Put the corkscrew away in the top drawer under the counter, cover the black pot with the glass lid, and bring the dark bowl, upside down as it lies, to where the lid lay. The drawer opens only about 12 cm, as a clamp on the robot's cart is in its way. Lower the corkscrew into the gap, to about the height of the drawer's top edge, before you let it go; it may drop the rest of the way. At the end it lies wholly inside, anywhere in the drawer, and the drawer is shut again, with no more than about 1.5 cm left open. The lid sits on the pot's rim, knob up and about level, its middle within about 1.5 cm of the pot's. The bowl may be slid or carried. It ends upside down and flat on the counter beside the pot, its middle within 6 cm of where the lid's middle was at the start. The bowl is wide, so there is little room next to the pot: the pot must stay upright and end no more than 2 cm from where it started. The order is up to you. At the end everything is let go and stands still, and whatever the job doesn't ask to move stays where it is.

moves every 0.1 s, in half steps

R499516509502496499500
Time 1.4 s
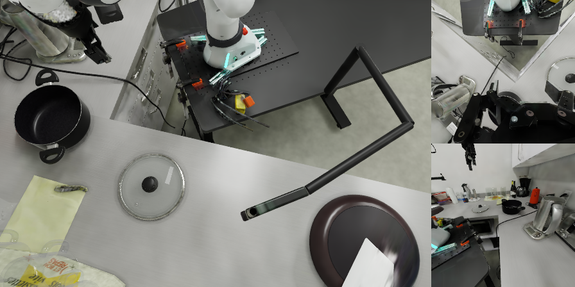C572 R428644357505596527541523411087e514566417

R499530515504492499500
R493572538511482496491
R490608558518470496491
R487640576523462494486
R488658584525458494492
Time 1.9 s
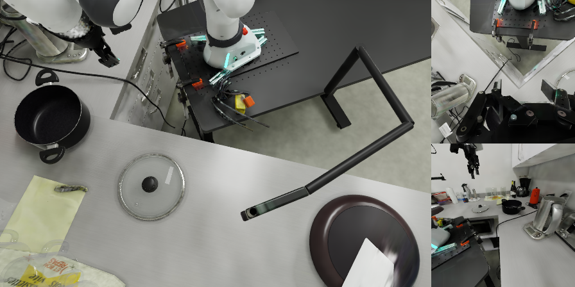C572 R427660365504593536552529420073e512566416

R489664588525456494487
R489664590525454492493
R489660590525454492487
R487658590525454492492
R487658588525456492487
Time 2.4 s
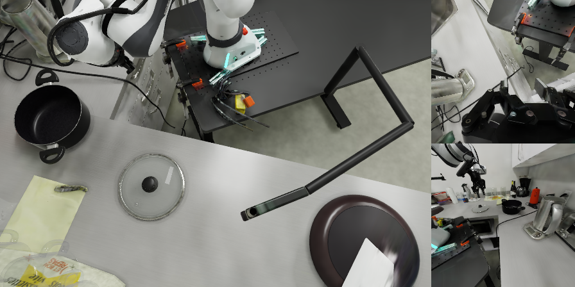C572 R425687380496587550570538440054e504565413

R486660587524456490493
R487660582524458490488
R486662578523462493493
R486660572520470498490
R486660568520476502495
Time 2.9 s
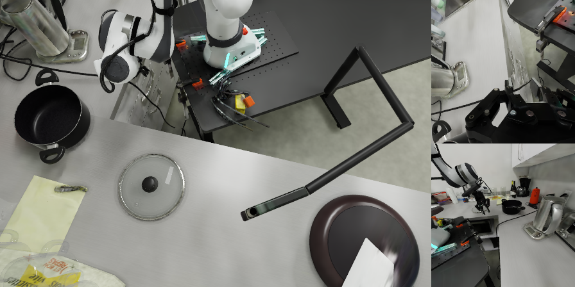C572 R423718398483576562585543471037e481570405

R488656561519486506493
R486654555516492511500
R481648546514498517495
R478642541515500520500
R476630537516502522500
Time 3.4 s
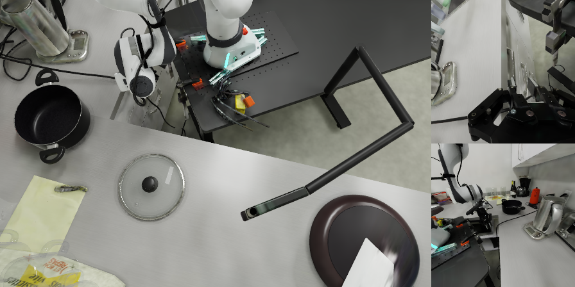C572 R423744409475569568583551479029e455585397

R475618533516504524500
R475602527514502523500
R475588525513502521500
R475570521511500520500
R476558518509500516500
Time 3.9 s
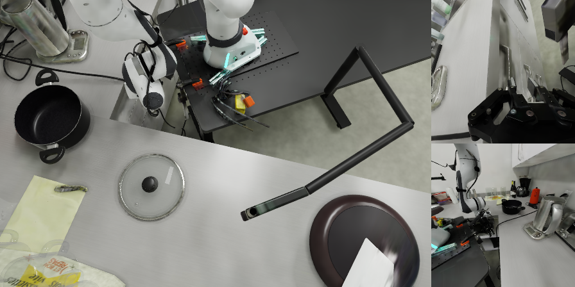C572 R422761415471561574577561481029e441603388

R478540511507500515500
R482526508506498511500
R482514504505498509500
R484504501504496507500
R484500501502496508500
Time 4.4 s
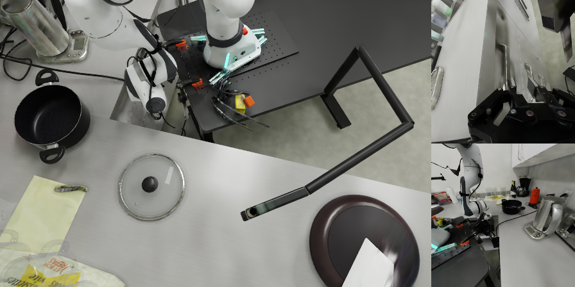C572 R421766416469559575575563481029e438609386

R485496501502496506500
R485496501502498506500
R486496502502498506500
R486496502502498506500
R488496502502498506500
R488496502504498505500
R488496502504496505500
R488496502504496505500
R489496499
R490496501
R490496501
R490496501
R488496502
R488496502
R490498501
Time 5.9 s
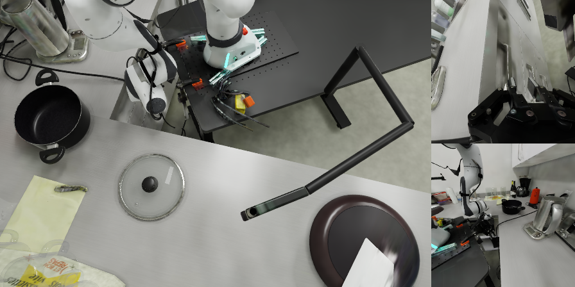C572 R420766416468558575574564482029e439610385

R492500501
R492500501
R492500501
R492498501
R475512508502498514500
R465524514503498522500
R466528513503498522500
R470532516504498520500
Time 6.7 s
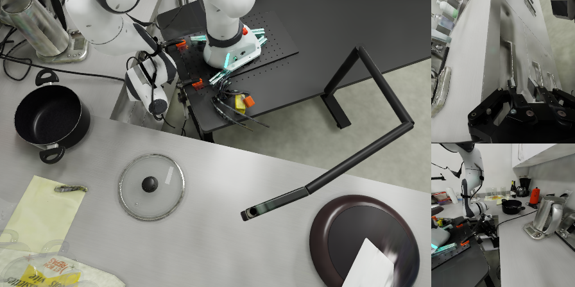C572 R417767418463554576569571483029e438613383

R473530515503498516500
R473524515502498514500
R475520513502498512500
R479516513502498508500
R483512512502498506500
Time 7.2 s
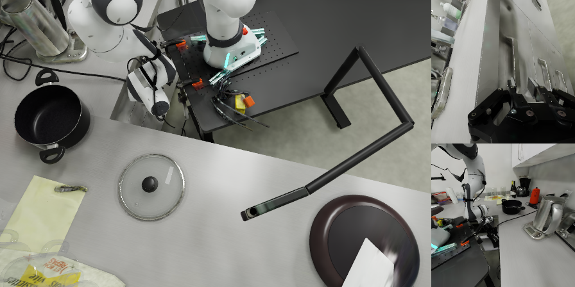C572 R413771421459550576564575485029e436619382

R485510513
R485510513
R489508512
R492506509
R495506504
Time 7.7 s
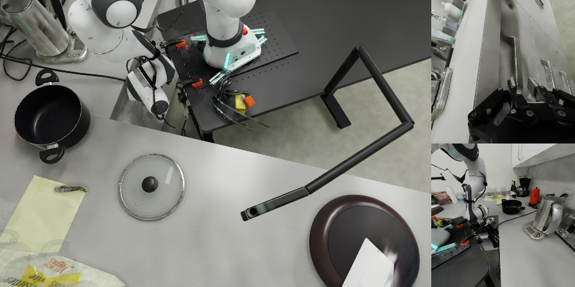C572 R411773423458549576563576486029e435621382

R496504501
R498504501
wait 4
R498502501498500501470
R498502501500500500470
R498500501500500500473
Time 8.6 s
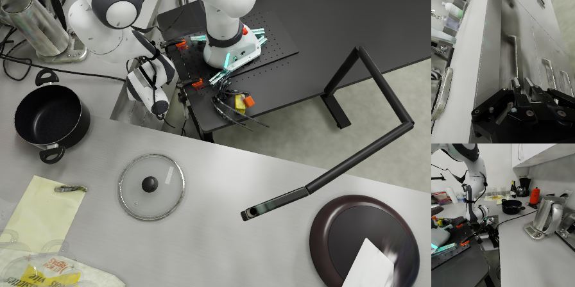C572 R410772423457548576562577486013e435621382

R502504499497500499484
R506506498497502497489
R506506498497502497489
R506506498497502497489
R506506498
R506506498
R506506498
R506506498
R513506496497502490490
R523506494495504485490
R537506490494506470490
R553504487493508454490
R566506485490510442490
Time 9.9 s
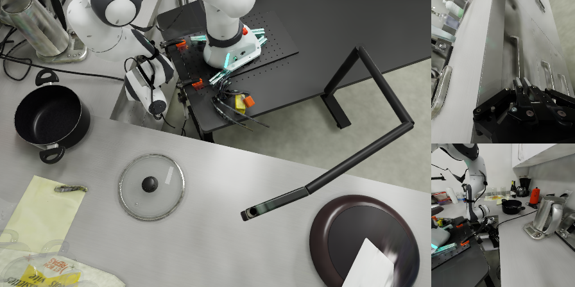C572 R411772423461550577568572488008e435619383

R580506480488510437491
R594508478483510436492
R605510474481508435493
R613512472478506438493
R617512472474506441494
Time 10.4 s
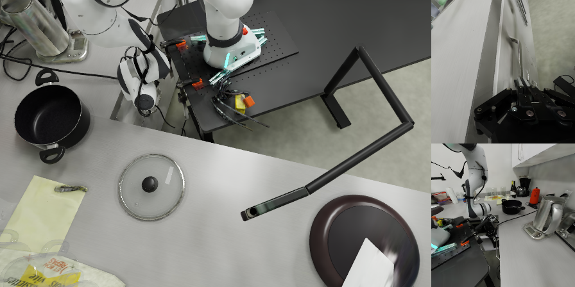C572 R419771421479562575586548484005e435613390

R617514472474504445494
R613514472476504451494
R598514476479504461495
R589514477481506466495
R582514480482506472495
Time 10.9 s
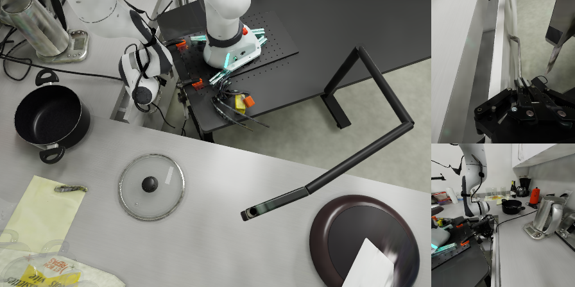C572 R429771419491571570594530482005e435609396

R576514481483506474495
R572514481484506476495
R568514482484506478495
R566514483485506480495
R566514483485506480495
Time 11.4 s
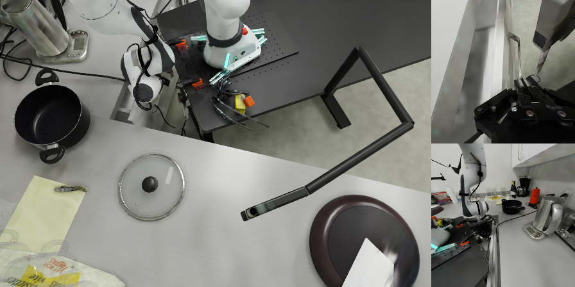C572 R434771418494574567595525481004e435607397

R566514483485506480495
R560514485486506482495
R554514484488506483495
R548514486489506485495
R544514488489506485495
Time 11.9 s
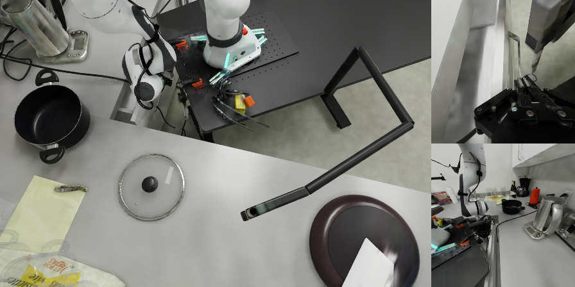C572 R436771417496575566595523480004e435607397

R542514488489506485495
R542514488489506485495
R542514488489506487495
R542514488491506486495
R542514488491506486495
R542514488491506486495
R542514488491506486495
R542514488491506486495
R542514488491506486495
R500500500500500500495
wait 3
R502502499
R504502499
R502502499500500500514
R500500500500500500508
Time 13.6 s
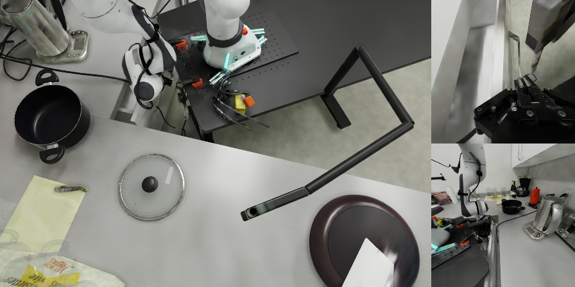C572 R436771417496575566596522480010e435607398

R499498498500500500507
R499496496
R497486490
R496476482
R495446464
R492416444498502501500
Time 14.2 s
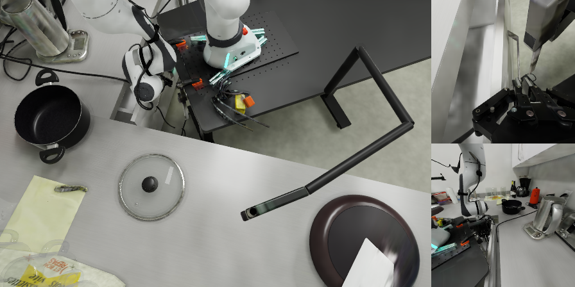C572 R436770415496575566595522480012e437605398

R479376429486506496500
R468340426477510493500
R457316434463516491509
R451304440455520490509
R450306438449524493512
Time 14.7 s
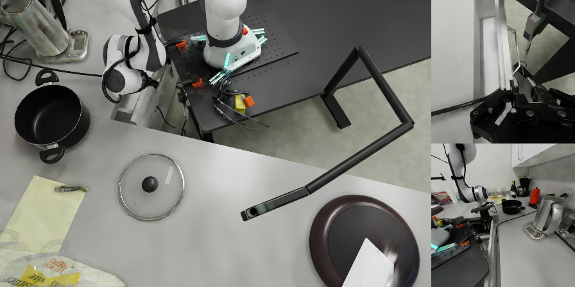C572 R428747398507585552593513467022e451586404

R452316431451526497506
R457336409455530504512
R459358389461532509508
R463384367467536515514
R458402354472540518509
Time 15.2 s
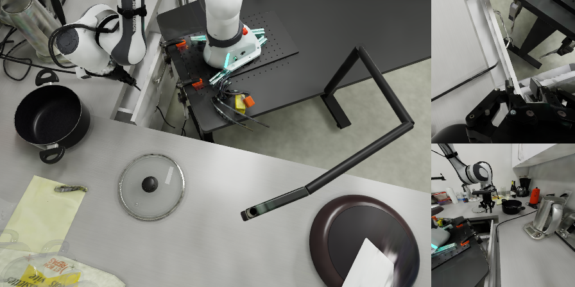C572 R418722378512596525583504444041e473571409

R456416346474544517516
R453422338476548518509
R452430333478552518514
R448436330480554515507
R443450325483556512511
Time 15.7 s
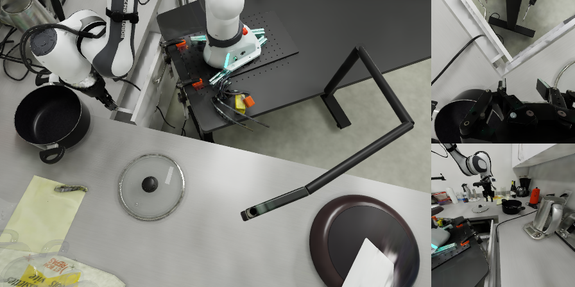C572 R409709349504600509562505422061e476571405

R438464323484558509506
R431480323487560504508
R426494324490560503500
R417508329494560502500
R409518330497560499500
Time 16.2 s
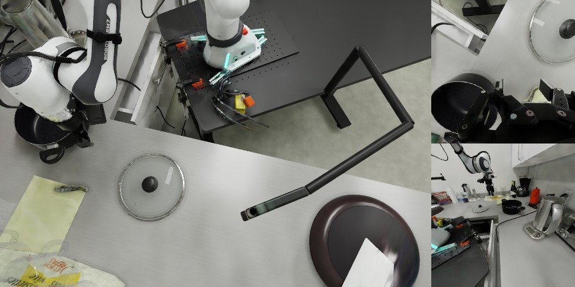C572 R398704317499600500529500404070e464579397

R410524340499558498500
R410528346501556497500
R416526365501550497500
R422522378503544497500
R434516400503536497500
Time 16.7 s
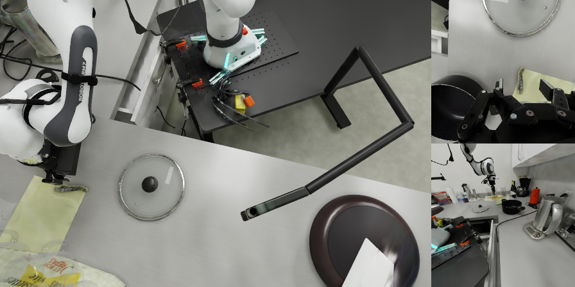C572 R386709292500600499497499400070e451595383

R441510416502530499500
R455506439502522499500
R465502457502516499500
R475498475502510499500
R480494485502506499500
